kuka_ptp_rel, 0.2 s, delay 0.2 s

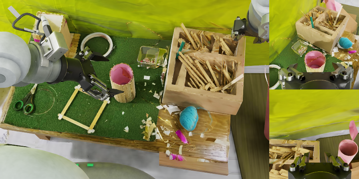R joints -123 -15 78 105 138 -41 46, 474 -407 133, 31 -4 -95, -13 -99 0, 40. L joints -34 -56 92 -118 -96 20 -21, 384 -88 115, 28 -58 -77, -91 -43 -1, 94. Camera 2 -198 877, 41 7 -91, 3 -100 -6

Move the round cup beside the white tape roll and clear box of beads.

R: GRIP(39.9)
L: PTP_REL {A1 1.50, A2 -1.54, A3 0.20, A4 1.72, A5 0.62, A6 -0.86, A7 -0.19}
L: GRIP(94.3)
